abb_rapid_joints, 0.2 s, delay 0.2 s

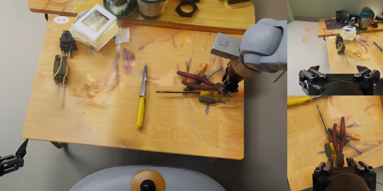R joints 52 61 -129 100 86 -26 -14, 451 -214 56, 7 8 -99, 93 -36 4, 36. L joints 115 -80 -74 -137 -14 33 44, 304 329 153, 79 -21 -57, -27 -96 -3, 102. Camera 98 10 979, 34 -1 -94, -2 -100 0
T_ROB_R: MoveAbsJ [52.0,60.9,-129.1,100.4,85.6,-25.7,-13.6], vmax, fine, tool0;
T_ROB_R: g_MoveTo 36.4;
T_ROB_L: MoveAbsJ [114.9,-79.9,-73.5,-136.7,-13.5,33.3,43.9], vmax, fine, tool0;
T_ROB_L: g_MoveTo 101.8;

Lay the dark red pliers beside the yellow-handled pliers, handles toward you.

T_ROB_R: MoveAbsJ [51.6,62.9,-130.7,100.0,86.8,-24.4,-12.8], vmax, fine, tool0;
T_ROB_R: g_MoveTo 1.5;
